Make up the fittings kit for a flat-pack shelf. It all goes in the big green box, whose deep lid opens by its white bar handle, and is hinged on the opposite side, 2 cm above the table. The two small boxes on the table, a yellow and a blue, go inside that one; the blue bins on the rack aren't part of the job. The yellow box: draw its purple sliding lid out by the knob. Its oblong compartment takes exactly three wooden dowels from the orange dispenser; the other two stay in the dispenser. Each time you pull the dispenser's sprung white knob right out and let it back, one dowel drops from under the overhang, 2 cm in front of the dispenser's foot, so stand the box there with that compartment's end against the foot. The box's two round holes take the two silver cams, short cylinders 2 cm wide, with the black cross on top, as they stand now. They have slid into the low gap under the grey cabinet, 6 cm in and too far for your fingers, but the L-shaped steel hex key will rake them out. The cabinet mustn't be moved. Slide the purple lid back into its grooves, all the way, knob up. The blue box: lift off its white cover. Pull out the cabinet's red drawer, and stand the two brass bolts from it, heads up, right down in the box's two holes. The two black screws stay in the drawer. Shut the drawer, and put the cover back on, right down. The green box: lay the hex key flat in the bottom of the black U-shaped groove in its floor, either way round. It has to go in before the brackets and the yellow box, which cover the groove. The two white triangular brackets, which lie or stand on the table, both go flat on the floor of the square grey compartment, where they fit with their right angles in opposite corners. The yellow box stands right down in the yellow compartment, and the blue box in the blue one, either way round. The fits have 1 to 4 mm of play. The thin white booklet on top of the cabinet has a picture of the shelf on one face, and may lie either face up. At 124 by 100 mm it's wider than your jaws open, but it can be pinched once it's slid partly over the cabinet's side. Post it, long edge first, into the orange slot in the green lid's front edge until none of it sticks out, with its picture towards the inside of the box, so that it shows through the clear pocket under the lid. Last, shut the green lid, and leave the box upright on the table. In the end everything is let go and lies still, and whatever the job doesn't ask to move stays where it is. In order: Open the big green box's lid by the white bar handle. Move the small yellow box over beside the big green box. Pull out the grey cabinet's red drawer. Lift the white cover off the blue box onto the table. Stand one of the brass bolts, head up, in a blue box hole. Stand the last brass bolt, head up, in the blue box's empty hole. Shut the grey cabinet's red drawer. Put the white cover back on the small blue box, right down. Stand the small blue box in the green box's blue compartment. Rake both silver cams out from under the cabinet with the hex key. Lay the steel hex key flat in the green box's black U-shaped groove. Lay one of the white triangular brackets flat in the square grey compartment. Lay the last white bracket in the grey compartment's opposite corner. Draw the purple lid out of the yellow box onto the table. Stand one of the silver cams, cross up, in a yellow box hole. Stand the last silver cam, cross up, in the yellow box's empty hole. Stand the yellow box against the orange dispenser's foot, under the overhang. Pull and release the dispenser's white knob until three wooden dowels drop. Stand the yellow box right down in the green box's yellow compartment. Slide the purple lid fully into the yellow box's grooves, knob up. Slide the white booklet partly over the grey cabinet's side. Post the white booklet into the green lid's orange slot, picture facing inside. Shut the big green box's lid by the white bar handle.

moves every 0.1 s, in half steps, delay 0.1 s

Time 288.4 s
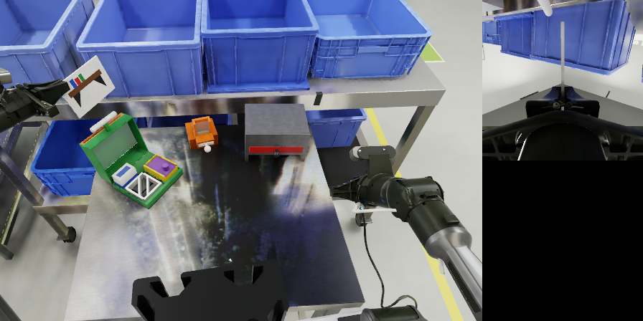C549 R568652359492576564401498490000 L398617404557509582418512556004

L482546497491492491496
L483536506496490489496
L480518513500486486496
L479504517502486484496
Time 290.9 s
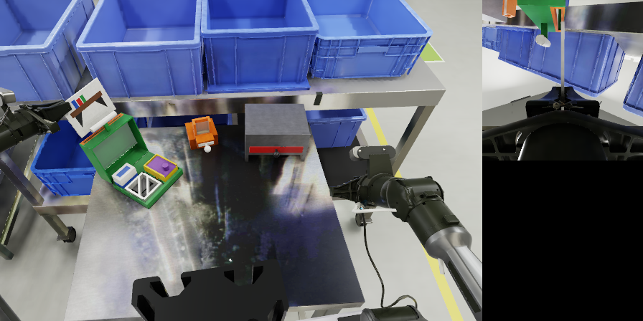C549 R568652359492576564401498490000 L394629403555513582418523552004

L511514494502506502496
L511510494504504503496
L509504495504504503496
L507498495
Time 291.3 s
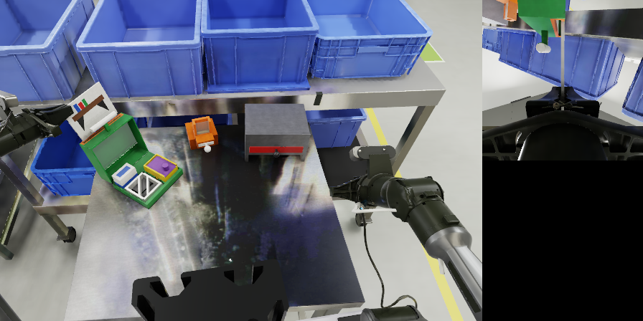C549 R568652359492576564401498490000 L395632403556513582418523552004

L507496495
L507496495
L507496495
L507496495
L507498497
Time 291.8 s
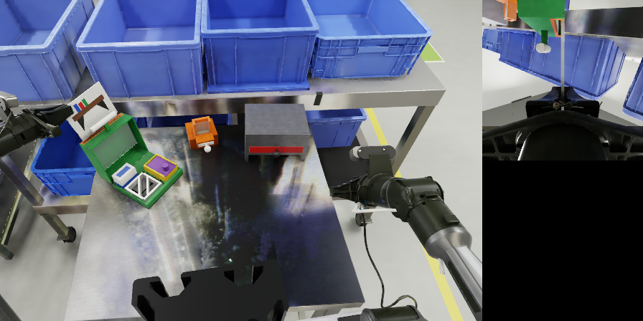C549 R568652359492576564401498490000 L395632403556512582418522553004

L505498497
hold
hold
hold
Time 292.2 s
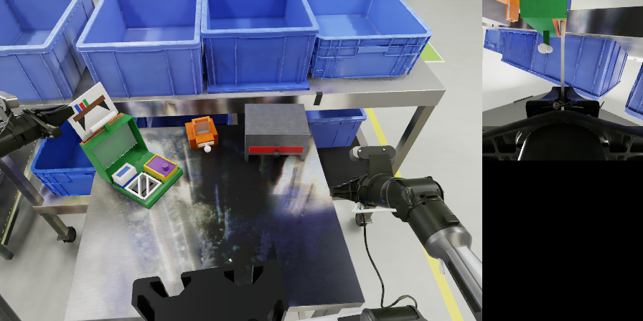C549 R568652359492576564401498490000 L395632402557512581419522554004

hold
L502506500
L502512498
L500512498
L498516500
L498518500
L500516502
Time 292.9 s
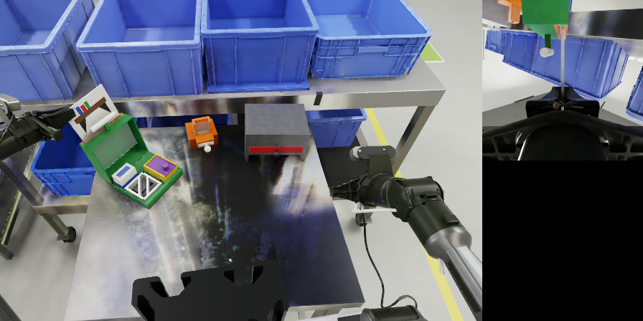C549 R568652359492576564401498490000 L396633402557512581419521554004

L498518502
L498520502
L498516502
L497514504
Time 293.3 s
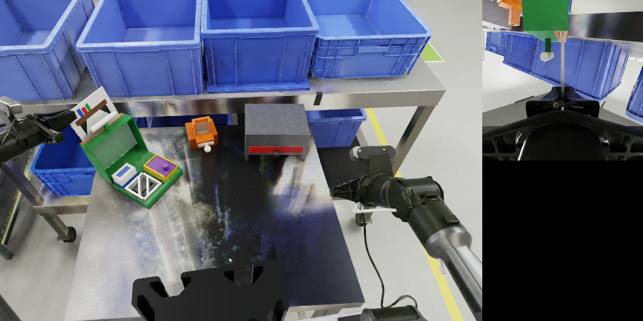C549 R568652359492576564401498490000 L396635401557512581419521554004

L495510503
L497510504
L497510504
L497510504
L497508504
L498506502
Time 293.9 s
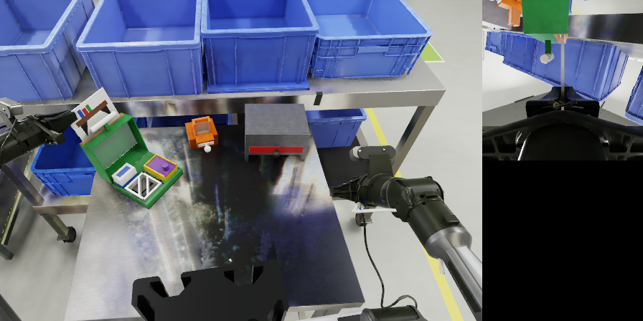C549 R568652359492576564401498490000 L396635401557512581419521554004

L498504502
L496504501
hold
hold
hold
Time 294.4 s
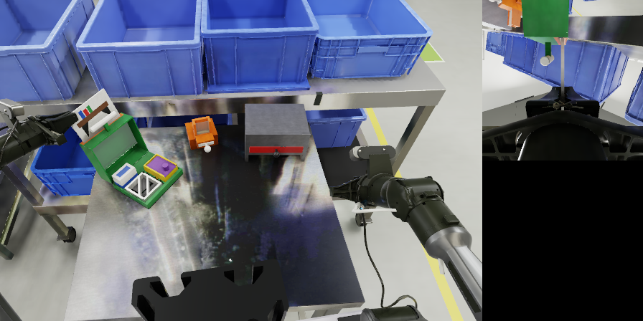C549 R568652359492576564401498490000 L396636402557512581419522554004

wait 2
L504510503496500501496
L507522505493500505496
L509536505491500505496
L509546505489500506496
L508552501491502507496
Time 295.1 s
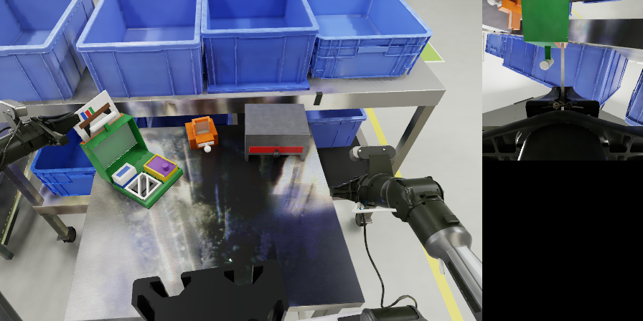C549 R568652359492576564401498490000 L397638402557514581419522554004

L509554497493502505496
L509554495495502503496
L509552493
L507540497
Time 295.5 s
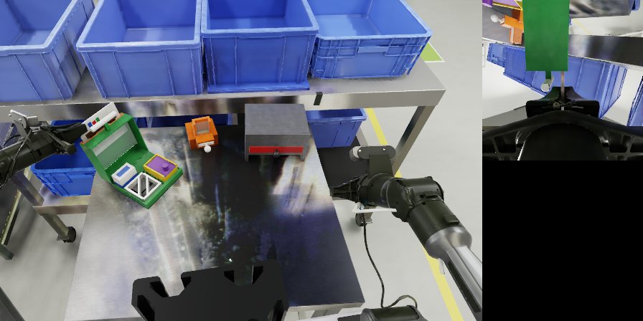C549 R568652359492576564401498490000 L398647402558518580419522554004

L502530498
L500516500
L502506498
hold
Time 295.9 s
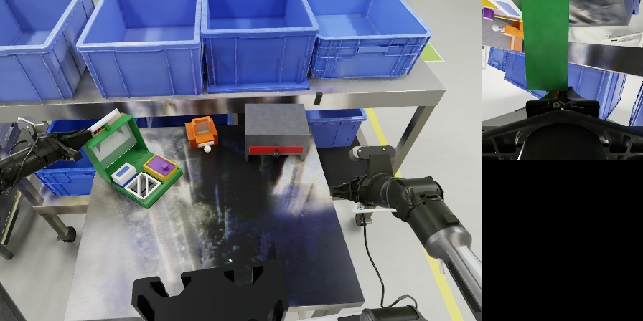C549 R568652359492576564401498490000 L399651402558518579419521554004

hold
hold
hold
L500502498498498498514
L500500498498498498510
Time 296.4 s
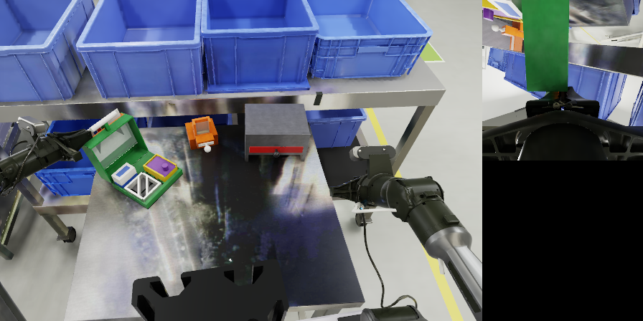C549 R568652359492576564401498490000 L399651402558518579419521554004

L500498498500500500507
L505496497
L505498497
L505498497
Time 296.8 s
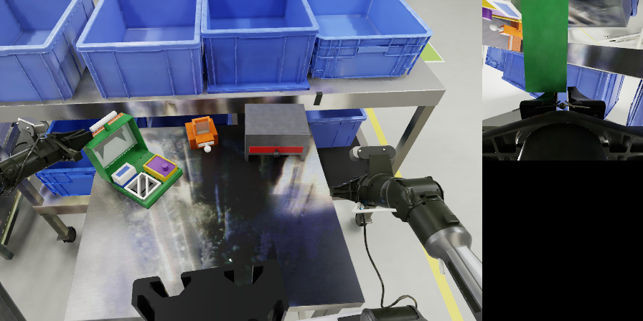C549 R568652359492576564401498490000 L399652402557518580418522553014

L505498497
L504498499
L502498498
L502498498
L492490489
L479480477500500500500
L468470483503494505500
L462460494508488511500
L462456525517478523500
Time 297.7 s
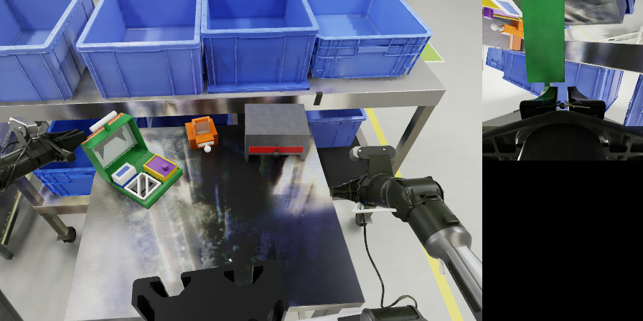C549 R568652359492576564401498490000 L396650399556519580418520553014

L460454549522470532500
L449444569526456544500
L444428579529448551500
L440416574526442558500
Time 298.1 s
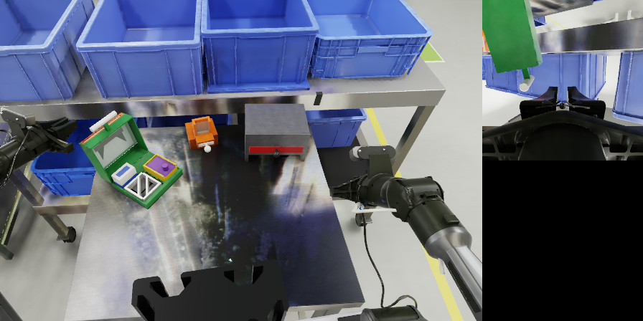C549 R568652359492576564401498490000 L388642406539519590408498540014

L436410565521440560500
L441414546507438562500
L447420531497436560500
L467438505477442557500
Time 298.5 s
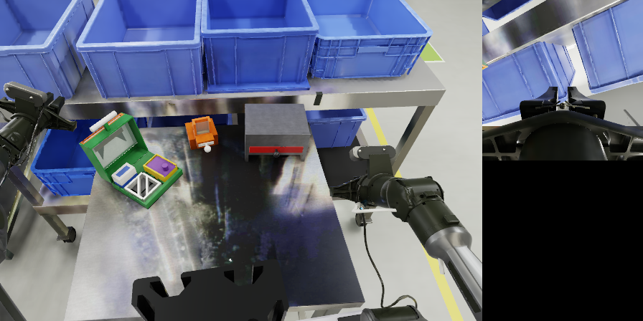C549 R568652359492576564401498490000 L377630415502518598407463509014

L484454485462448553500
L505474468455462542500
L521486467457482530500
L543504456446492524500
